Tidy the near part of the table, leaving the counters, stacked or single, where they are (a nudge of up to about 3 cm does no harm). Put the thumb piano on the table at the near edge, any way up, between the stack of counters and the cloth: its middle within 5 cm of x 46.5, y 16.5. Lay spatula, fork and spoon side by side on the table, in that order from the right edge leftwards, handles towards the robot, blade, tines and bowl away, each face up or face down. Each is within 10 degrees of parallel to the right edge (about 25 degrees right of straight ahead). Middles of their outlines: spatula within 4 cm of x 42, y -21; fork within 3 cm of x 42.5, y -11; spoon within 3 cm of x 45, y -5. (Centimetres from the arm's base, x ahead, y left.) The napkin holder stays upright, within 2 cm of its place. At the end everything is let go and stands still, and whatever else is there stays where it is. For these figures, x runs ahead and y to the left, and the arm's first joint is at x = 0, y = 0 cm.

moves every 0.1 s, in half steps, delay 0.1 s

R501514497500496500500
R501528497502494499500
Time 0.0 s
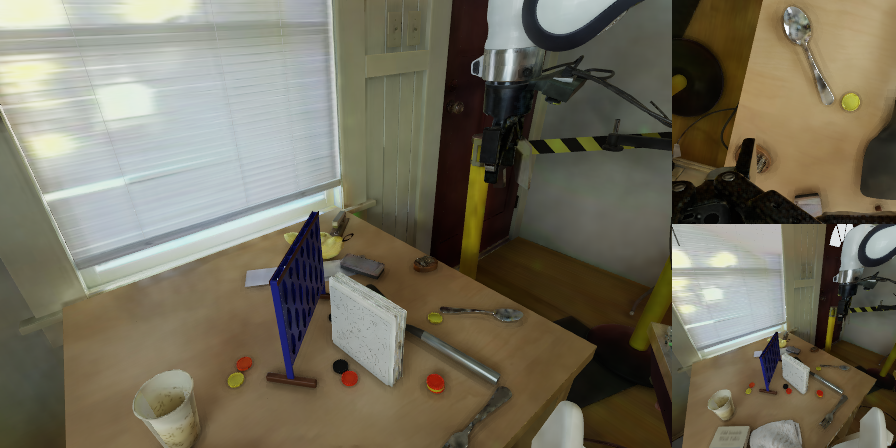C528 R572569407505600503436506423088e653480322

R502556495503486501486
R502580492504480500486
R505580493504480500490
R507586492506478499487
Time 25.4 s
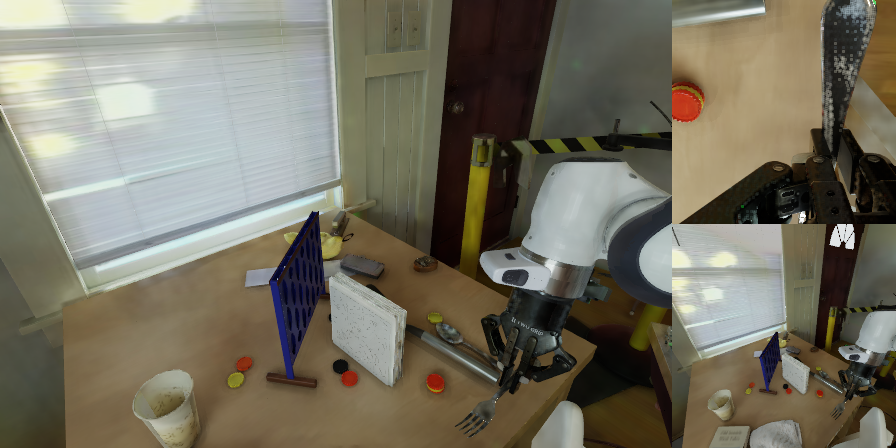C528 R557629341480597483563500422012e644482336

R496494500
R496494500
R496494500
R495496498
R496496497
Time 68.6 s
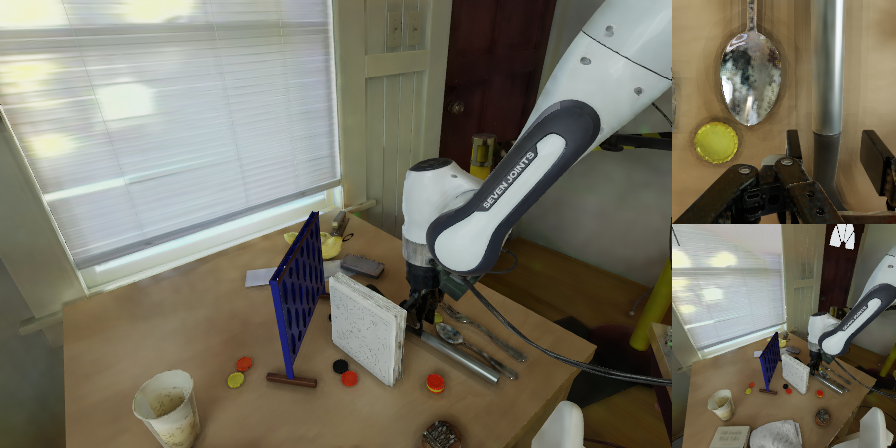C528 R536643387502600499429501430040e605497339

R492540507501494506500
R490526508501494506500
R489520509501494506500
R490518508500494504460
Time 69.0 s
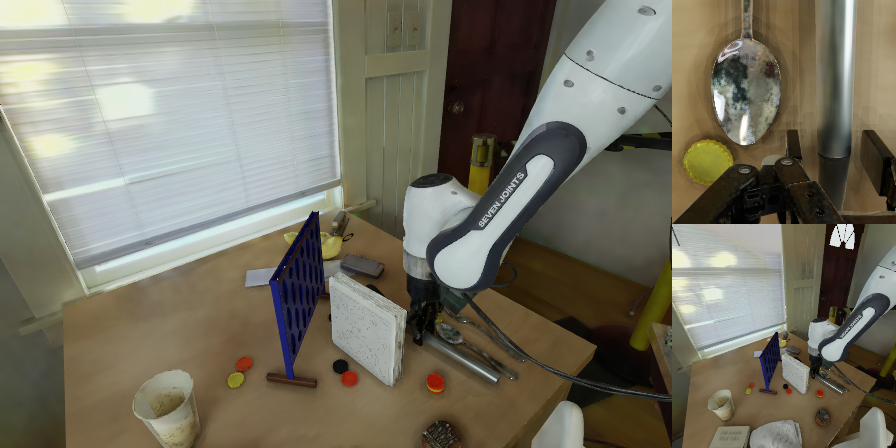C528 R536648387502600500428501430040e602499340

R492518507500494504460
R492518507500494504462
R490518508500494504472
R490516508500494504480
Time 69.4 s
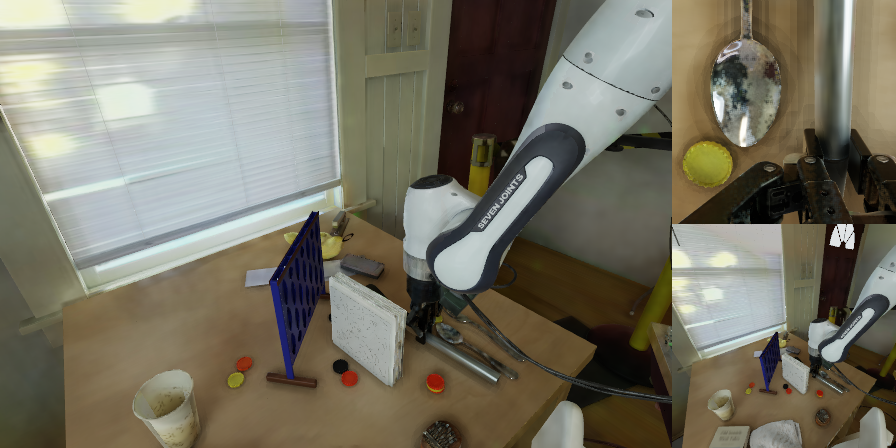C528 R536648386502600500428501430020e602500340

R490516508500494504480
R490516508500494504480
R490516508500494504490
R492504507500494504490
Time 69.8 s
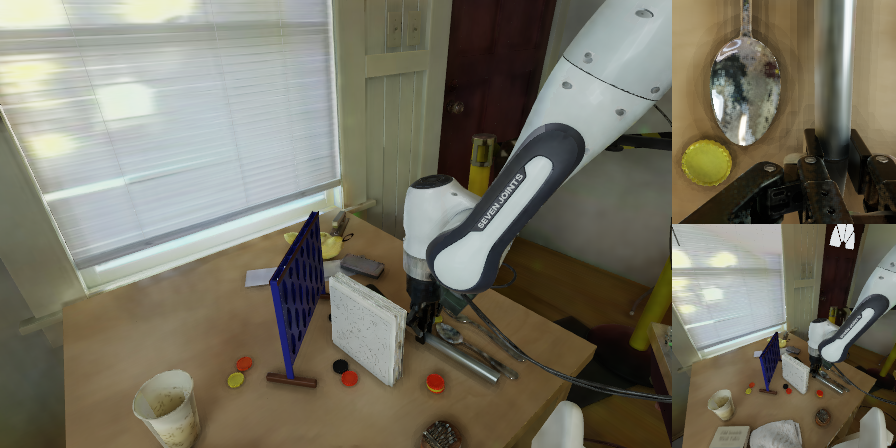C528 R535648387501600500429501430020e602500340

R497492506
R507460508
R516430509
R526398511
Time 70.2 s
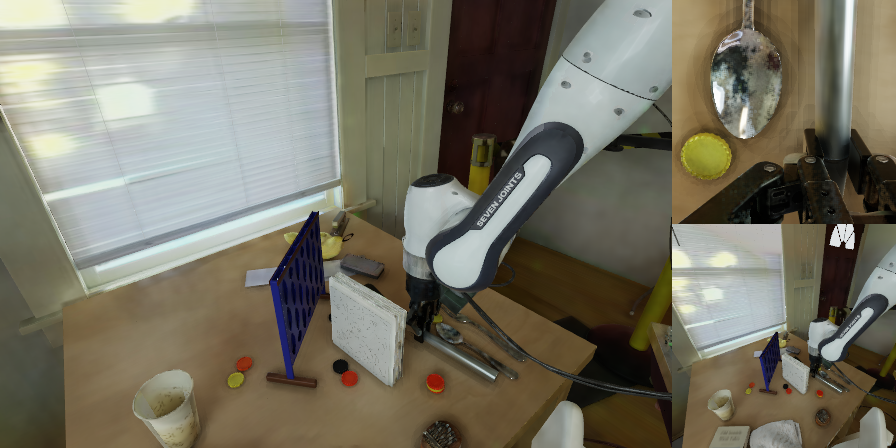C528 R535647388500600500430500429020e603499341

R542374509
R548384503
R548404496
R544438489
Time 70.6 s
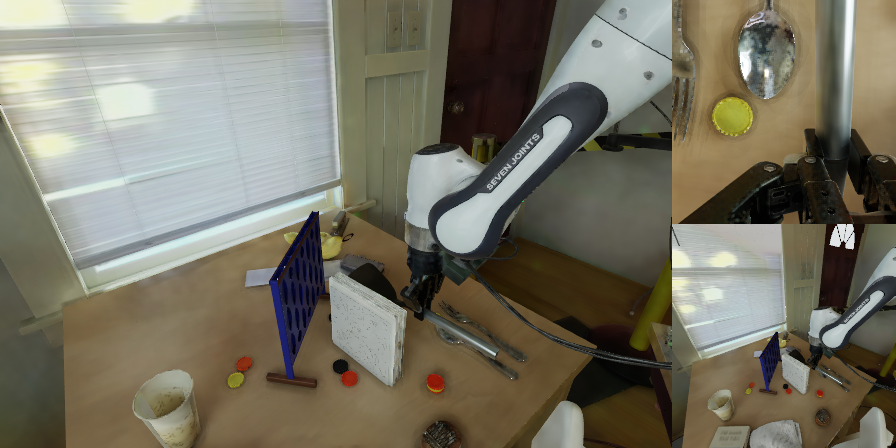C528 R536632391498600500429498430014e610493339

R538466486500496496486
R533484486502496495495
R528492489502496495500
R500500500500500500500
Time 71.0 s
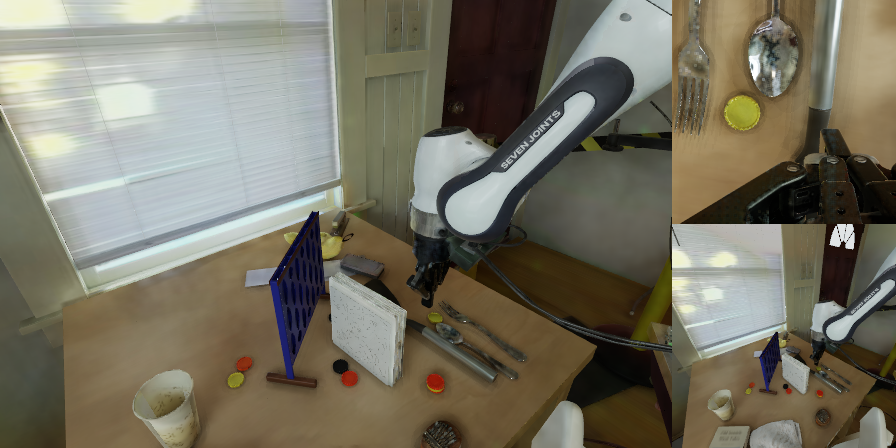C528 R538629390498600499429498430000e614491337

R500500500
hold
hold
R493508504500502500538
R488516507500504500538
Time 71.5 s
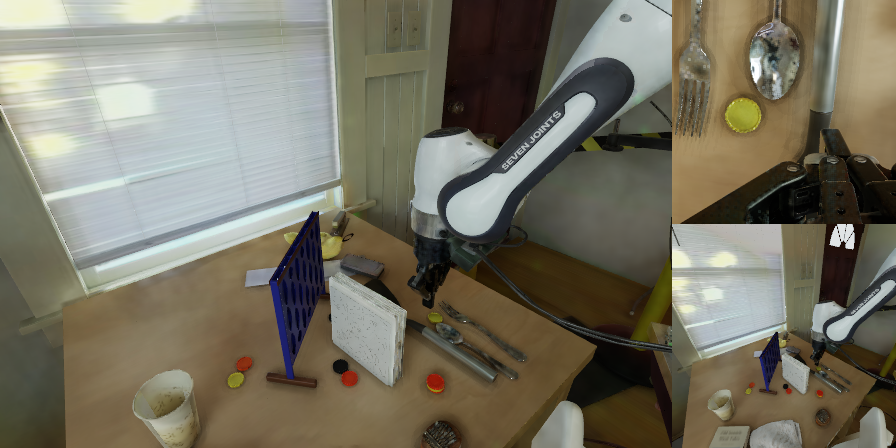C528 R538629390498600499429498429003e614491338

R476542511501508497534
R463568516503510496526
R467590514503510496517
R473606508501510497508
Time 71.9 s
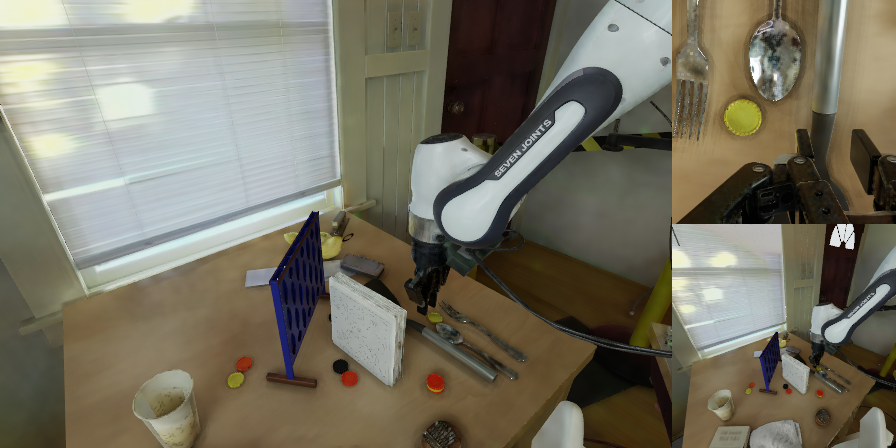C528 R537635391499600499428499430037e610494339

R481594503502508499500
R486574503500508500500
R487548505501506502500
R485530506
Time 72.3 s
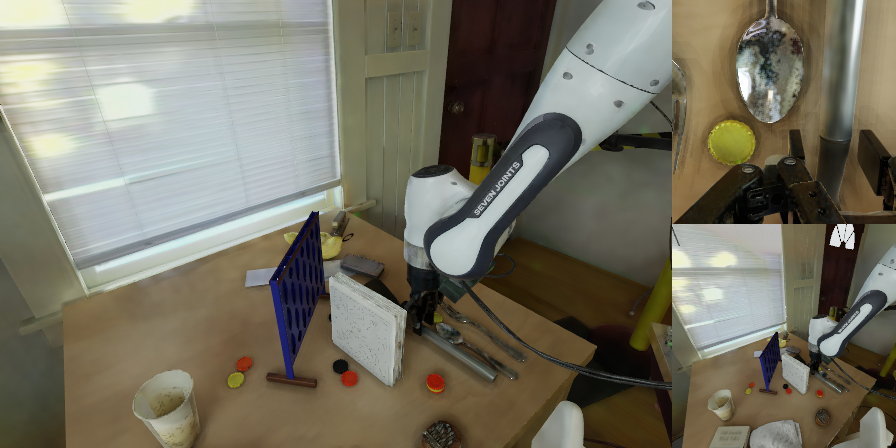C528 R536646391501600500427501432038e603499341

R485518506
R486514503
R486512503499504503462
R488512502499504503462
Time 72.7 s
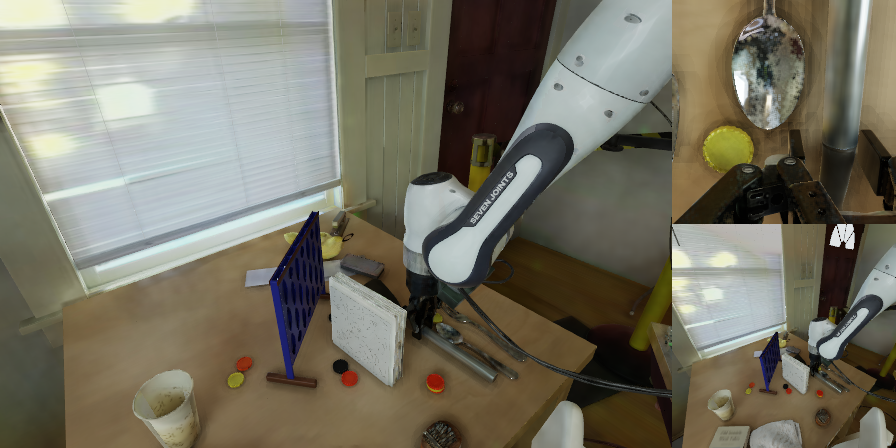C528 R536649391501600500427501432034e601501342

R489512504499504503466
R489512504501504502475
R489510504501504502481
R489510504501504502481
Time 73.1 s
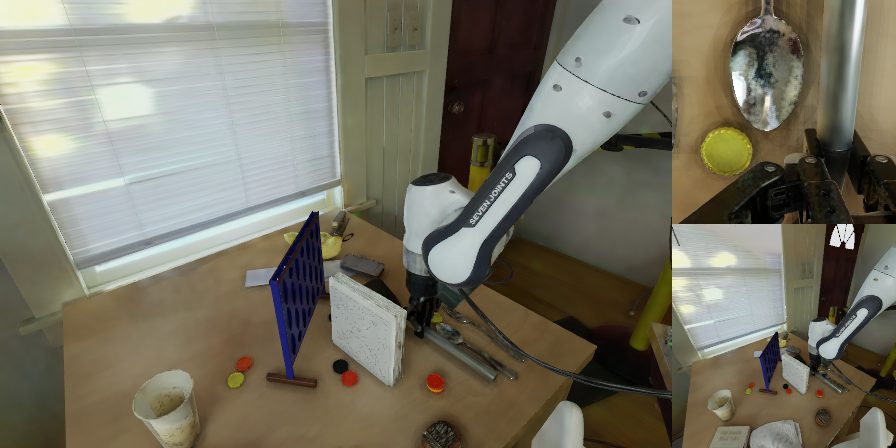C528 R536649391501600500427501432019e601501342

R489510504501504502481
R489510504
R489498504
R490488503
R494456501
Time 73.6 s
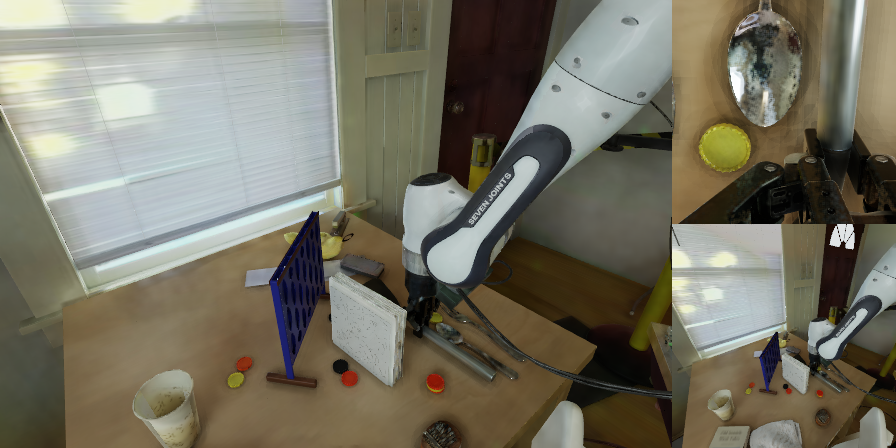C528 R535649392500600500426500432019e601501342

R496426500
R499396498
R507372496
R512380493
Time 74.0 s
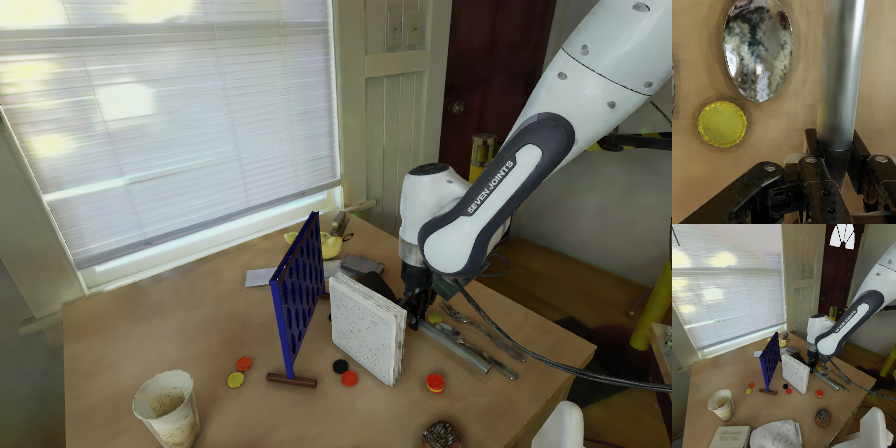C528 R533641393498600500426499433019e604498341

R518400490
R521434488
R524464489
R524482489
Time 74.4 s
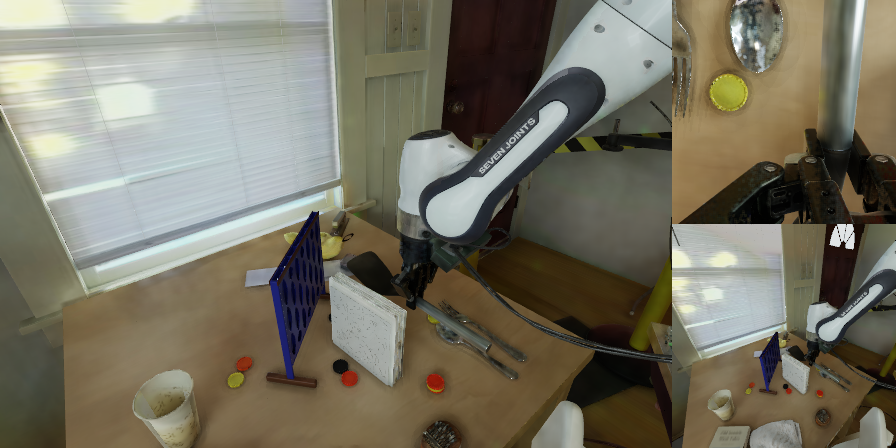C528 R531630393497600500426498433019e610494338

R525488491
R525488491
R523486492
R520486491
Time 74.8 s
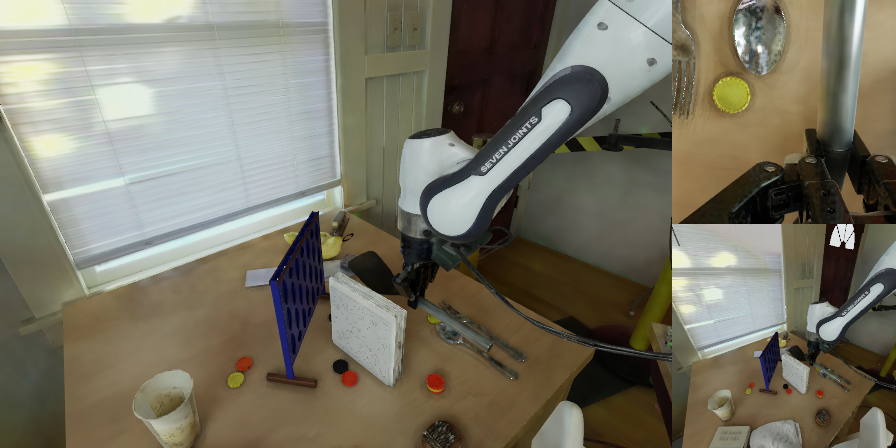C528 R533630393499600500425499433019e610493338

R514486492
R508488493
R505492497
hold
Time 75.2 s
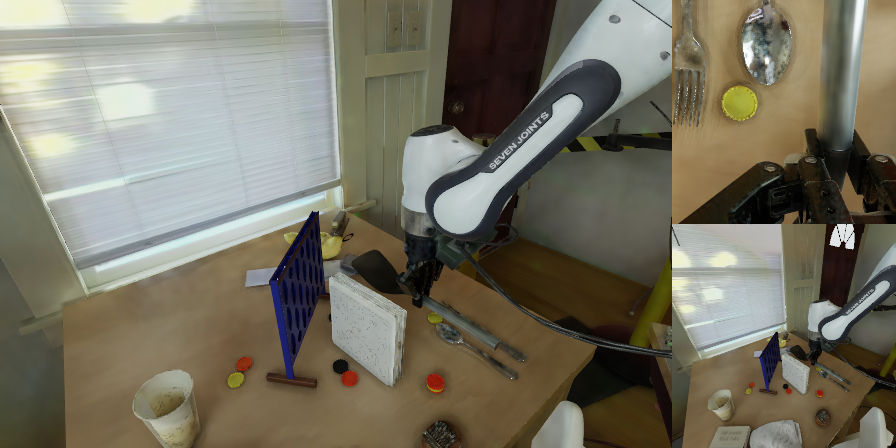C528 R535628392500600500425500433019e612492337

hold
R498504501
R496504502
R496504502
R496504502
R496504502
R496504502
R496504502
R496504502
R508506507
R520510512
R547514522500502500490
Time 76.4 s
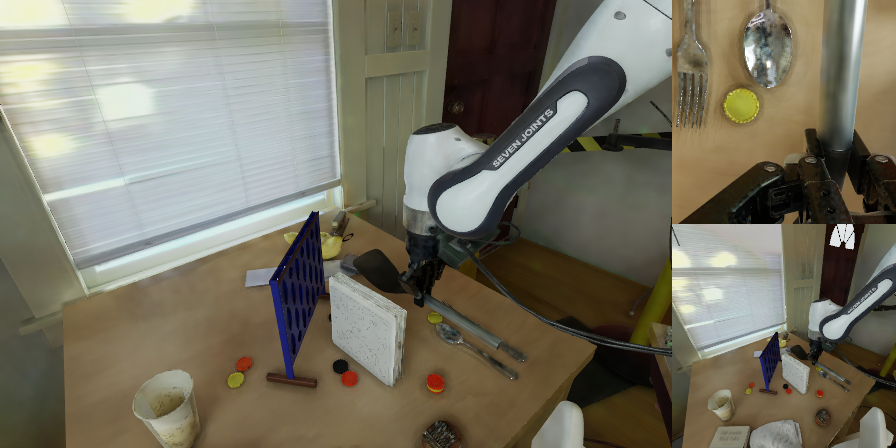C528 R535628392500600500425500434019e613491337

R570518532500504500490
R570516532
R578514534500502504490
R582510532500502504490
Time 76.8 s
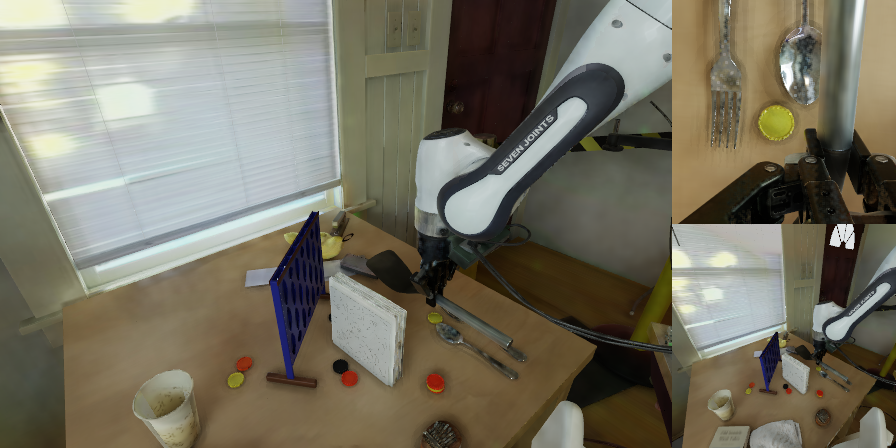C528 R544631395502600500423502437019e613491338

R588506531501502506490
R593504531499502507490
R594504530499502507490
R593504528499502507490
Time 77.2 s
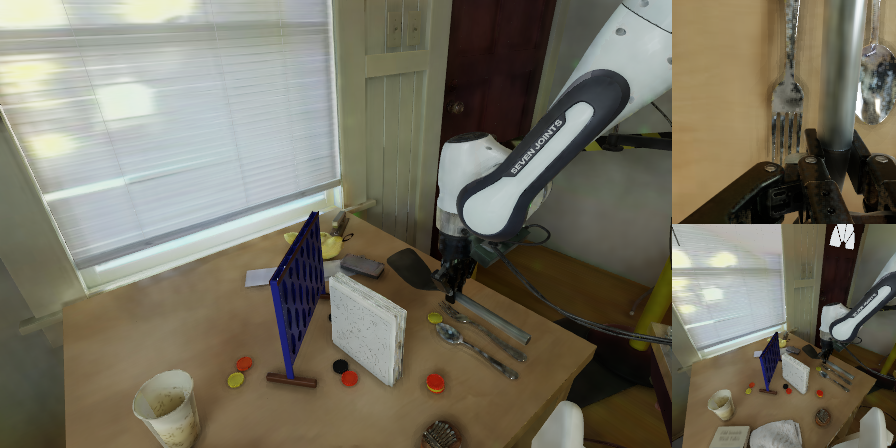C528 R558635402503600500421502439019e617490341

R591506528499502507490
R590508526499502507490
R585510526499504507490
R560504517499502507490
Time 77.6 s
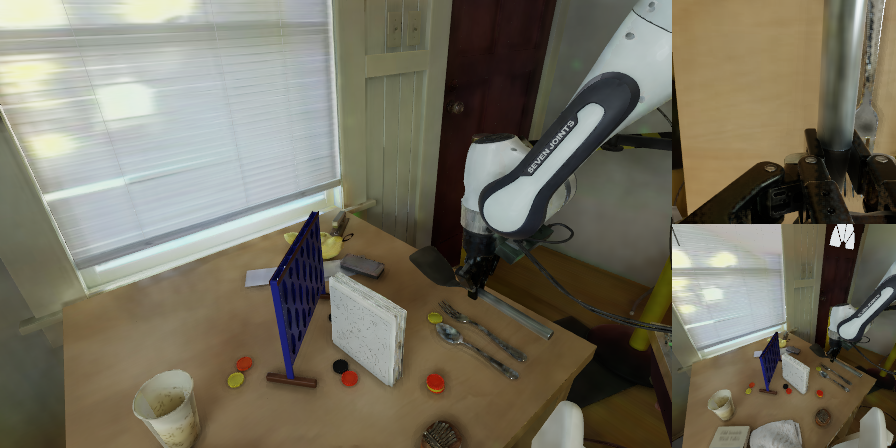C528 R570638406503600500419503441019e620489342

R538516511499500507490
R521526505500500509490
R513534502500500509490
R512538505499498507490
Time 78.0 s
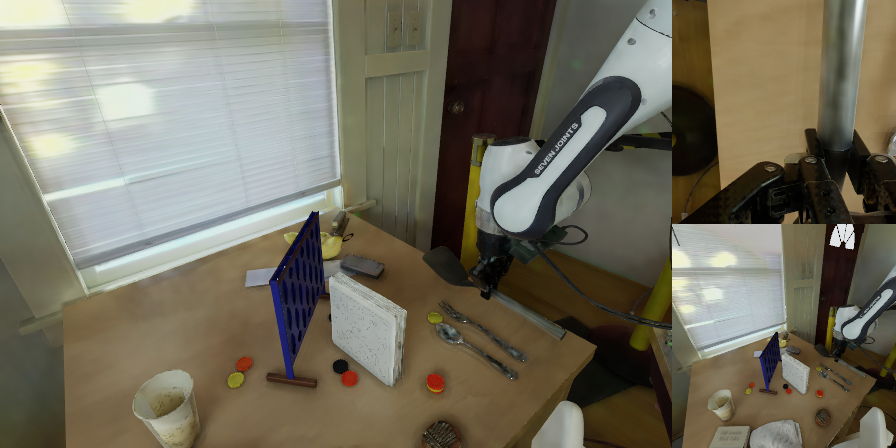C528 R577640408502600500418502443019e621490344

R509538509
R506528511
R500524509
R496522509
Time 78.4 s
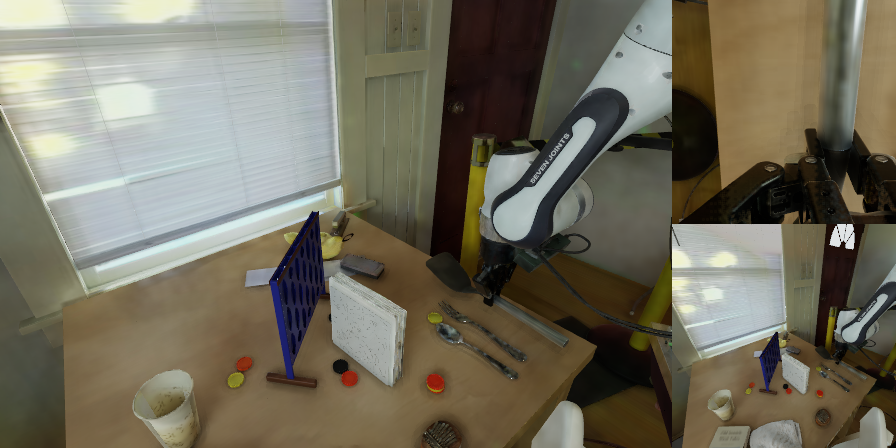C528 R579645408502600499418501442019e619491346

R494522510
R494524510
R497522511
R495520512502500504523
